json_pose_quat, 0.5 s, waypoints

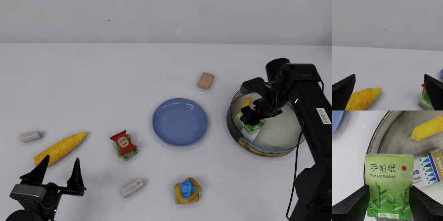R 402 -266 101, 6 19 -98, 48 -87 -14, 45. L 239 284 142, 99 -11 1, -11 -99 9, 88. Camera 16 -1 788, 52 1 -86, 2 -100 0
{"right": {"position": [0.402, -0.266, 0.101], "rotation": [0.085, -0.965, -0.243, -0.054], "gripper": 0.045}, "left": {"position": [0.239, 0.284, 0.142], "rotation": [0.071, 0.704, -0.007, 0.707], "gripper": 0.088}}

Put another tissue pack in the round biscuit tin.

{"right": {"position": [0.400, -0.280, 0.072], "rotation": [0.094, -0.953, -0.281, -0.057], "gripper": 0.041}}
